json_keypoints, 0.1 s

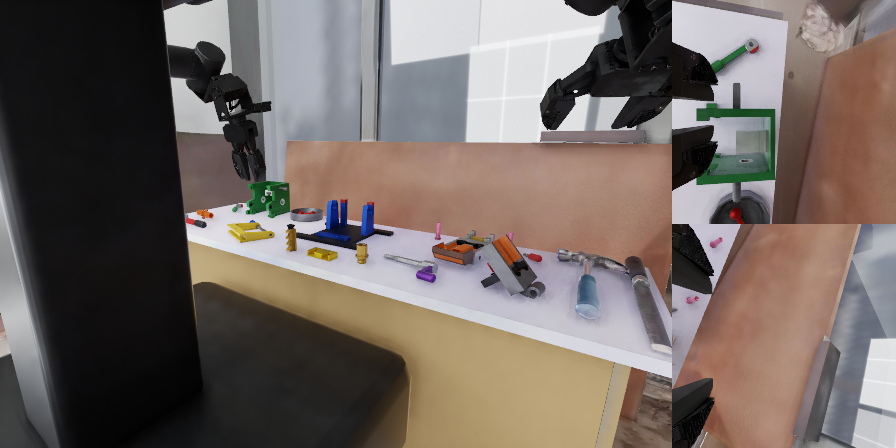R 372 -454 239, 76 28 -59, 36 -93 2, 82. L 344 338 113, 26 3 -96, 7 -100 -1, 26. Camera -368 -459 231, 80 55 -25, 57 -82 0
{"right": {"points": [280.9, -487.8, 309.6, 353.0, -405.9, 238.0, 390.3, -501.3, 239.8]}, "left": {"points": [312.0, 334.5, 228.2, 345.3, 314.9, 112.3, 342.0, 360.4, 112.7]}}

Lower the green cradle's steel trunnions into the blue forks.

{"left": {"points": [313.9, 334.8, 223.2, 347.2, 315.5, 107.3, 343.9, 360.9, 107.7]}}
